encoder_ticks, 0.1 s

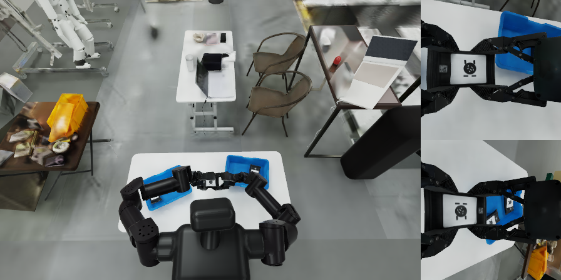R joints -26 -32 46 -82 0 2 51, 440 -9 182, 13 77 -62, 98 0 20, 59. L joints -61 37 -86 -107 19 55 -30, 439 33 185, 19 -34 -92, -98 -1 -20, 58. Camera -114 -18 1574, 54 1 -84, -1 -100 -2
1751,1687,2568,1112,2051,2066,2627,59,1358,2467,1075,831,2266,2668,1711,58

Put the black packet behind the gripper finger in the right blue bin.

1751,1687,2569,1108,2055,2072,2625,42,1358,2467,1077,829,2267,2668,1712,42
